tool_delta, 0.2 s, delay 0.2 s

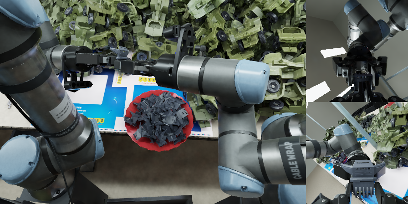R -77 398 360, -84 33 44, 54 66 53, 39. L -98 402 377, 86 -34 -38, 51 66 55, 6. Camera 731, 0 85 53, 100 1 0

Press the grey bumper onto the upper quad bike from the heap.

R500500500499500500461 L500500500500500500494
